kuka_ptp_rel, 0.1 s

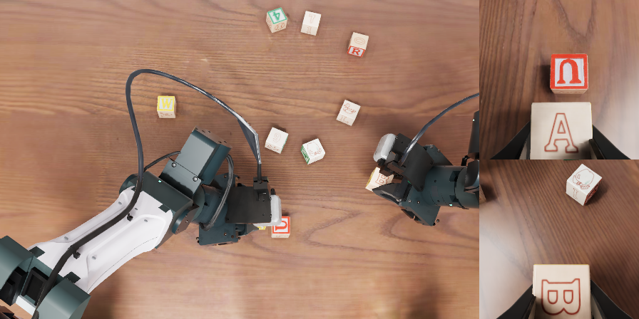R joints -12 82 44 -43 -37 -72, 263 -205 89, 26 55 -79, 89 -45 -1, 29. L joints -33 90 40 -16 31 49, 214 2 54, 1 -63 -78, -100 -1 -1, 30. Camera 26 37 894, 32 -2 -95, 0 -100 2

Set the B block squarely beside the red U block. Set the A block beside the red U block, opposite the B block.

R: PTP_REL {A1 0.08, A2 0.35, A3 -0.16, A4 0.28, A5 0.04, A6 0.01}
R: GRIP(8.8)
L: PTP_REL {A1 -0.03, A2 0.24, A3 -0.31, A4 0.51, A5 0.05, A6 0.07}
L: GRIP(8.3)
